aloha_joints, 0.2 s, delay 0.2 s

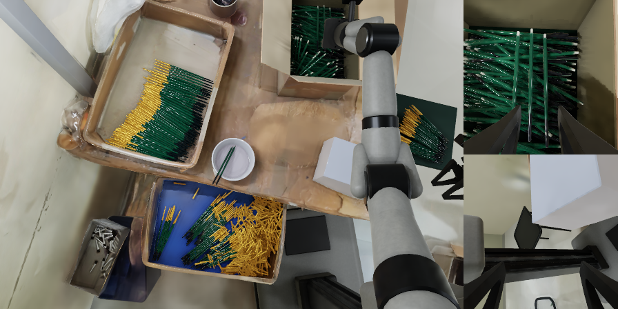R joints -10 89 -41 -121 58 32 -62, 213 -182 113, -26 85 -45, 48 -29 -83, 69. L joints -27 -28 8 -65 -22 63 -5, 647 21 138, 53 -11 -84, -17 -99 2, 34. Camera 242 398 940, 15 -8 -98, -14 -99 6
[-0.465, -0.482, 0.135, -1.126, -0.391, 1.108, -0.094, 0.38, -0.176, 1.551, -0.719, -2.118, 1.015, 0.551, -1.081, 0.76]

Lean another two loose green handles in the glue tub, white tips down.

[-0.467, -0.484, 0.139, -1.107, -0.398, 1.086, -0.081, 0.39, -0.176, 1.551, -0.719, -2.118, 1.015, 0.551, -1.081, 0.78]
